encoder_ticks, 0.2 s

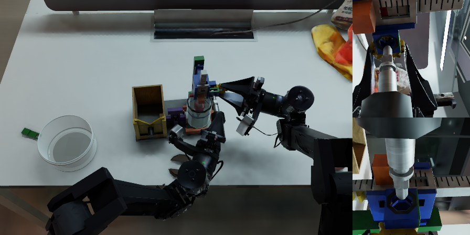R joints 3 128 76 68 -72 -76, 493 -98 172, 22 97 7, 0 -7 100, 39. L joints -56 124 64 70 -39 -78, 398 -81 173, 96 -27 10, -12 -5 99, 33. Camera -4 -5 852, 51 4 -86, 6 -100 0
2082,3505,2918,2820,1229,1187,39,1412,3454,2771,2841,1602,1156,33

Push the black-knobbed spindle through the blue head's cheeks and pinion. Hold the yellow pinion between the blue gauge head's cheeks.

2082,3501,2918,2821,1232,1183,0,1412,3454,2771,2841,1602,1156,0
